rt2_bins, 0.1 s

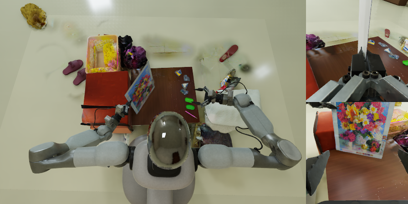R 390 -211 373, 22 92 -31, 97 -23 0, 90. L 374 212 295, 84 -51 -21, -49 -86 14, 2. Camera -1 49 1401, 31 1 -95, 3 -100 0

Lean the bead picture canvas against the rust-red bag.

0 128 128 128 128 128 128 6 128 131 128 128 128 143 255
